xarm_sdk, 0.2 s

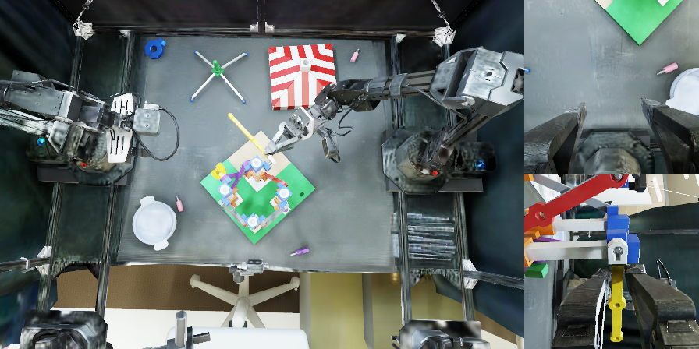R -32 -28 223, -70 72 0, 0 0 100, 12. L -10 257 213, 0 -35 -94, -100 0 0, 56. Camera -218 -22 935, 18 1 -98, 3 -100 0
right.set_servo_cartesian([-32.3, -28.4, 222.7, 90.0, -0.1, -136.0])
right.set_gripper_position(165)
left.set_servo_cartesian([-10.0, 256.5, 212.7, -179.7, -20.7, -90.0])
left.set_gripper_position(787)

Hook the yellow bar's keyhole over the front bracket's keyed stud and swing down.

right.set_servo_cartesian([-37.2, -22.4, 222.9, 90.1, -0.1, -135.9])
right.set_gripper_position(0)
left.set_servo_cartesian([-10.2, 256.8, 212.4, -179.8, -20.7, -90.0])
left.set_gripper_position(793)
